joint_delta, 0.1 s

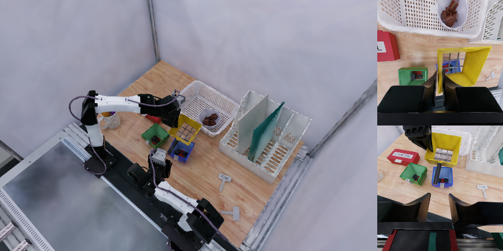R joints 91 64 42 -28 67 47, 142 -59 188, 91 27 -30, 29 -96 0, 49. L joints -42 98 87 -45 -16 -41, 334 39 182, 58 -16 -80, 1 -98 20, 9. Camera -169 -454 1235, 43 35 -84, 63 -78 0

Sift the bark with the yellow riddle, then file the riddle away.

R500495500506540497501 L511547541415552385491
